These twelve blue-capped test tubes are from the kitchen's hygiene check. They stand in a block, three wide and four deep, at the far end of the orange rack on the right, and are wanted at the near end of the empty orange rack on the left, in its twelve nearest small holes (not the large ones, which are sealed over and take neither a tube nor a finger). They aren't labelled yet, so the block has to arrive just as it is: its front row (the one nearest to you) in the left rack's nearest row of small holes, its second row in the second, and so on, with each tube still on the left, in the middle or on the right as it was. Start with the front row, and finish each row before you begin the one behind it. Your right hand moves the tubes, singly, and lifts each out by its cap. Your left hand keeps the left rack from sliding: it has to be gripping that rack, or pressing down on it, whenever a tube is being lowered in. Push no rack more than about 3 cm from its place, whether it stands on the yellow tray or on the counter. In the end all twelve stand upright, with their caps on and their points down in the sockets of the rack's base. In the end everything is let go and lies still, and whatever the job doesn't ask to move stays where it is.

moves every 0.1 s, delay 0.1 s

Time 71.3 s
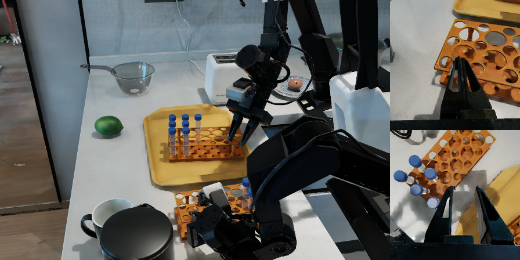C531 R521623448458575448423501563025 L498649412454529584588505547000

R476498563501505500500 L507515497498499494500
R476499564501506500500 L507515497499499494500
R476499564500506501500 L507514498499499494500
R475500565501506501500 L507514498499499494500
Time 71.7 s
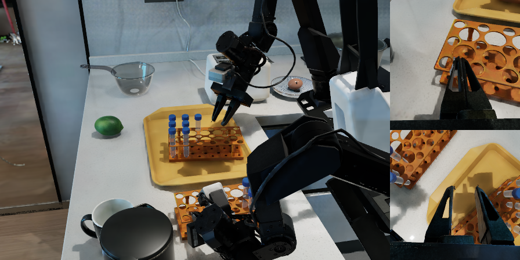C531 R512622472456575450425501567025 L498649412454529584588505547000

R475502565501506500500 L507515497499499494500
R478505559501506500500 L507514497499499494500
R480510554501506500500 L506514498499499494500
R486514541501504500500 L507514498499499494500
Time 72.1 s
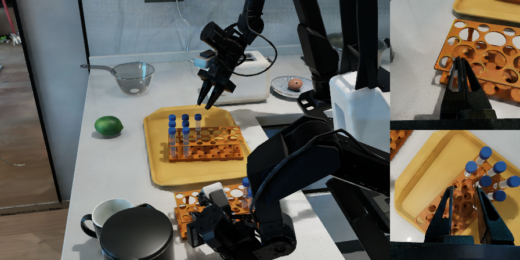C531 R503623493453574452429500570025 L498649412454529584588505547000

R489518531501504499500 L507514497499499494500
R494517516 L507515498499499494500
R498516507 L507514498499499494500
R500512501 L507514497498499494500
